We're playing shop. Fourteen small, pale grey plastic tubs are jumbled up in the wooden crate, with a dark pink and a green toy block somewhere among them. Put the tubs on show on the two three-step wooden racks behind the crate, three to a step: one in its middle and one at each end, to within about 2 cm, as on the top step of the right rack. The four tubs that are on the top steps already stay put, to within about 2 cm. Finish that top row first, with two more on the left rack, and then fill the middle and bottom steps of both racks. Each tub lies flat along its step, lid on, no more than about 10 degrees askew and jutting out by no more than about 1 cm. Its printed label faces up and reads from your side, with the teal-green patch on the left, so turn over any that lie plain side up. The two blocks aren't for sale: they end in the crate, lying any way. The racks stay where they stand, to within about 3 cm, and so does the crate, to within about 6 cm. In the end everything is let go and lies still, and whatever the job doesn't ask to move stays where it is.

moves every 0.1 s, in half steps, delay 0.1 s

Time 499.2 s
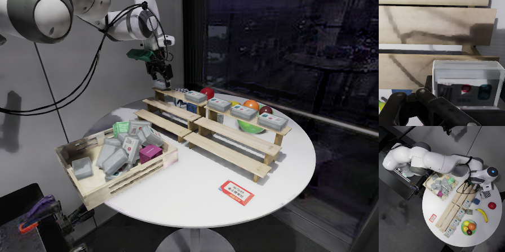C529 R466582480510599510426501567077e415500363

R497500497501500501507
R497500497501500501507
hold
R497500497
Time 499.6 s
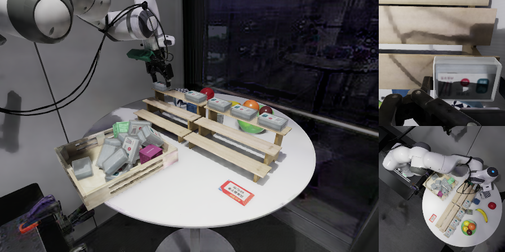C529 R466582480510599510426501567083e415500363

R496500499
hold
hold
R500496500
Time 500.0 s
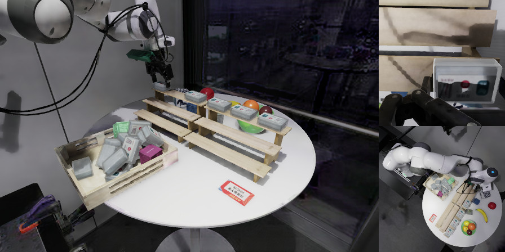C529 R466582480509599510426500567083e416500362

R500496500
R500496497
R499476496
R496458496
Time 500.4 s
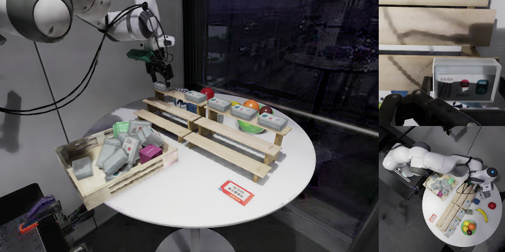C529 R466582480509599510426500567083e415499362

R491442486
R484436476
R474450455
R466468437496498501500
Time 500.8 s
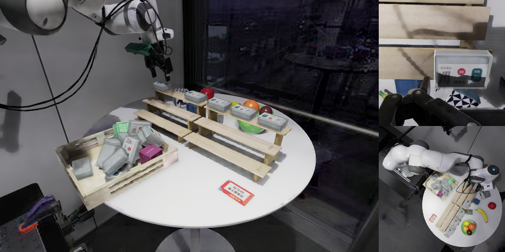C529 R466573479511599512426500567083e414494359

R450490405499496499500
R438506380504496496500
R429514357511490488500
R442512375508494489500
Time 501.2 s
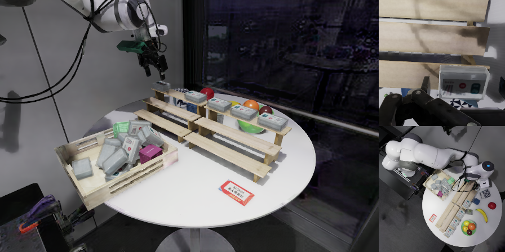C529 R460572469513598515423501564083e410481349

R439508361511490483500
R441504360514478474500
R439504355516464466500
R439504350506444462500
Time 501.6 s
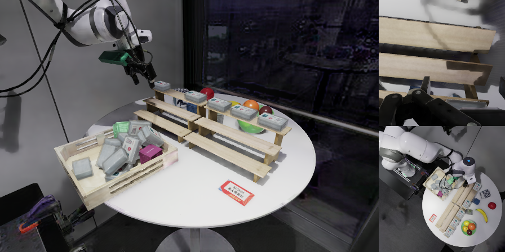C529 R450575451521595524418504556083e399467334

R439502350498430459500
R449494365487418465500
R458488385477414469500
R467486402470410477500
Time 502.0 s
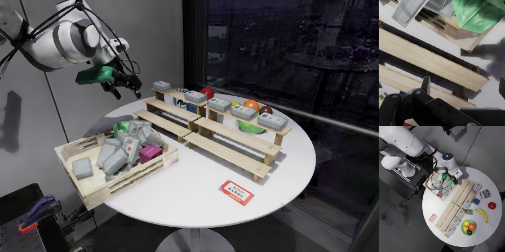C529 R441579431526592529405519527083e388460322

R469486417466410484500
R468484430464404491500
R463484434460398498500
R461480440460394504500
